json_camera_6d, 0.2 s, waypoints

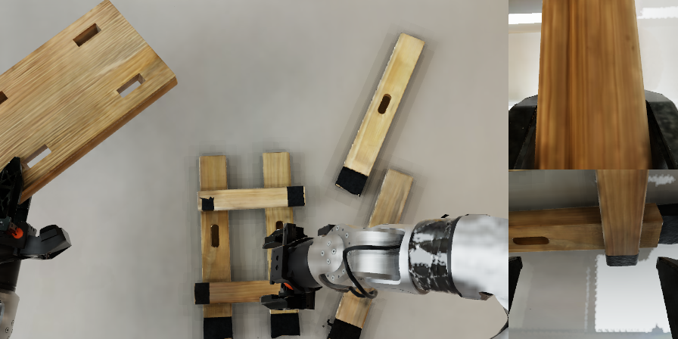R 15 119 865, -46 20 87, -6 96 -26, 56. L -267 0 848, 14 -95 29, 0 29 96, 26. Camera 948, 0 -28 -96
{"right": {"position": [0.015, 0.119, 0.865], "rotation": [0.888, 0.173, 0.427, -0.062, 0.964, -0.260], "gripper": 0.056}, "left": {"position": [-0.267, 0.000, 0.848], "rotation": [0.991, 0.131, -0.035, -0.005, 0.288, 0.958], "gripper": 0.026}}

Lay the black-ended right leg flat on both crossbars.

{"right": {"position": [0.084, 0.085, 0.870], "rotation": [0.548, 0.799, 0.247, -0.787, 0.593, -0.173], "gripper": 0.058}, "left": {"position": [-0.267, 0.000, 0.848], "rotation": [0.991, 0.131, -0.028, -0.011, 0.288, 0.958], "gripper": 0.000}}
